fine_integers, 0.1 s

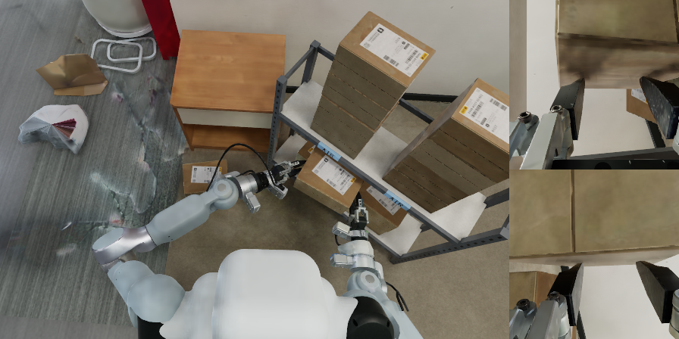R 364 -312 404, 98 -5 -19, 18 -10 98, 47. L 469 -136 407, 43 -88 -21, -21 13 -97, 47. Camera 46 26 1519, 34 0 -94, 3 -100 1
36357,-31219,40410,14454,12520,11460,4701,46873,-13611,40728,-6623,22009,-18317,4670

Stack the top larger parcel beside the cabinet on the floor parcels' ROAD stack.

35382,-36842,40610,14786,11811,10802,4732,45752,-20992,40630,-6110,22328,-18663,4626
